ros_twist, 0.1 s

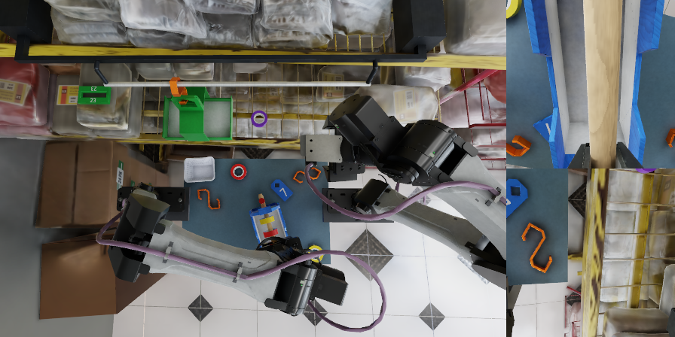R 122 -166 204, 22 26 -94, 97 4 23, 85. L -120 -53 133, 1 3 -100, -29 96 2, 12. Camera 0 -4 775, 13 2 -99, 1 -100 -2

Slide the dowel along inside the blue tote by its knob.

right_twist: {linear: {x: 0.000, y: 0.000, z: 0.000}, angular: {x: 0.00, y: 0.00, z: 0.00}}
right_gripper: {position: 0.086}
left_twist: {linear: {x: 0.000, y: 0.000, z: 0.000}, angular: {x: 0.00, y: 0.00, z: 0.00}}
left_gripper: {position: 0.000}
